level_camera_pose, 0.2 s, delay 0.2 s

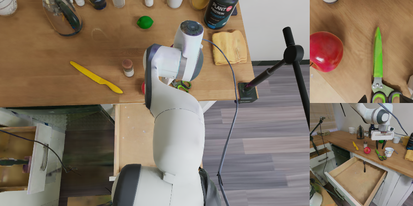R 116 820 383, -2 100 -1, 66 2 75, 43. Camera 1456, 2 95 30, 100 -2 0
R529705346498600499566502575043

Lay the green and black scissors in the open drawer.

R524716351500600500569500573044
